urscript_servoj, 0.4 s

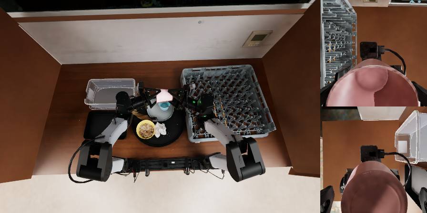R joints 13 85 36 47 -51 90, 342 -29 246, 42 91 -1, -2 0 -100, 93. L joints -11 87 41 44 58 -88, 347 29 252, 35 -94 -2, 3 -1 100, 75. Camera 35 25 895, 36 0 -93, -4 -100 -1
servoj([0.2342, 1.4767, 0.6284, 0.8179, -0.8894, 1.5745]) # right
rq_move(7) # right
servoj([-0.1962, 1.5255, 0.7143, 0.7611, 1.0038, -1.5427]) # left
rq_move(55) # left

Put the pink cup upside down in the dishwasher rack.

servoj([0.2330, 1.4825, 0.6329, 0.8199, -0.8905, 1.5758]) # right
rq_move(113) # right
rq_move(162) # left
